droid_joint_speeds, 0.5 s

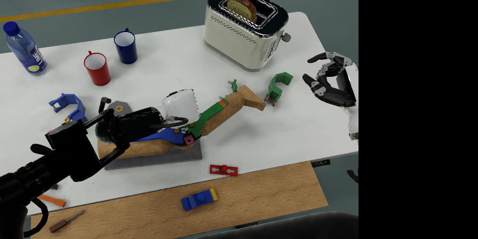R joints -2 -57 71 111 -40 -29 22, 419 -286 378, 37 81 45, 78 -53 32, 26, tips -58 125 175, -65 175 194, -64 126 142, -82 132 131, -102 138 120. L joints -85 12 5 -68 128 -3 -12, 475 -37 147, 25 2 -97, 19 -98 3, 20, tips 20 126 183, 21 184 193, 28 136 142, 50 141 136, 71 145 129. Camera 98 30 867, 46 -8 -89, -17 -99 0

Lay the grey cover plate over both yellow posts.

[0.00, 0.00, 0.00, 0.00, 0.00, 0.00, 0.00, 0.67, 0.000, 0.000, 0.000, 0.000, 0.000, 0.000, 0.000, 0.000, 0.000, 0.000, 0.000, 0.000, 0.000, 0.000, 0.000, -0.10, 0.12, -0.06, -0.15, -0.09, -0.14, 0.01, 0.70, 0.000, 0.000, 0.000, 0.000, 0.000, 0.000, 0.000, 0.000, 0.000, 0.000, 0.000, 0.000, 0.000, 0.000, 0.000]
